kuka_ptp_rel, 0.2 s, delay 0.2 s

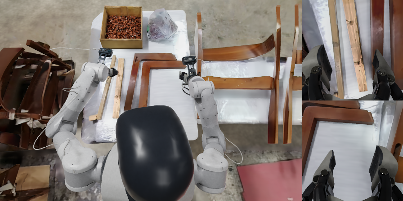R joints -61 -65 75 -114 -65 17 86, 542 -203 209, 75 15 -64, 16 -99 -4, 61. L joints 46 -55 -59 -100 44 24 -87, 541 227 201, 53 -11 -84, -15 -99 3, 73. Camera -15 -1 1140, 37 -1 -93, 2 -100 2

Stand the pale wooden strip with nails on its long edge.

R: PTP_REL {A1 13.21, A2 2.42, A3 -13.74, A4 5.16, A5 11.18, A6 5.44, A7 0.01}
R: GRIP(59.5)
L: PTP_REL {A1 -3.25, A2 -0.85, A3 6.64, A4 4.19, A5 -3.16, A6 2.44, A7 -0.15}
L: GRIP(72.9)
